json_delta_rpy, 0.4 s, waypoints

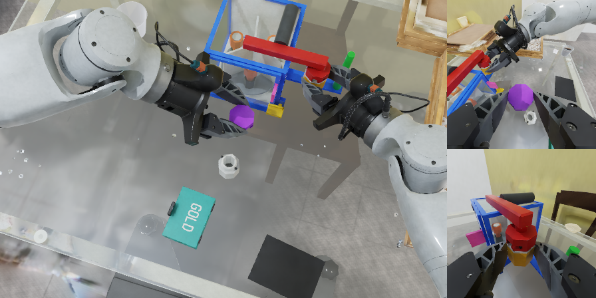R 548 -87 127, 57 75 -33, 80 -60 1, 40. L 404 16 189, 14 -75 -65, -98 -19 0, 40. Camera 123 -42 834, 32 10 -94, 30 -95 0

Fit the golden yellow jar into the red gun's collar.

{"right": {"grip": 0.71}, "left": {"position": {"x": -0.1, "y": -0.1, "z": 0.1}, "rotation": {"roll": 0.0, "pitch": -0.1, "yaw": 0.0}, "grip": 0.00}}
